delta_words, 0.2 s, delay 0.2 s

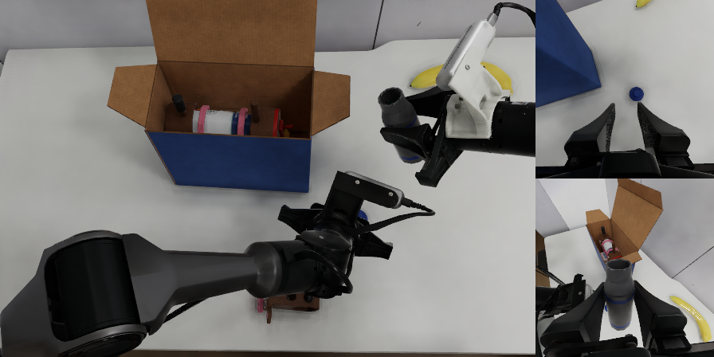R 136 571 323, -72 56 41, 50 0 87, 40. L 71 761 257, 18 84 51, 93 2 -36, 36. Camera 851, -5 92 40, 100 5 0

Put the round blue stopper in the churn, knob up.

R right 0 tipaway 0 close 11 L right 18 down 9 near 1 tipaway 1 tipright 1 open 1
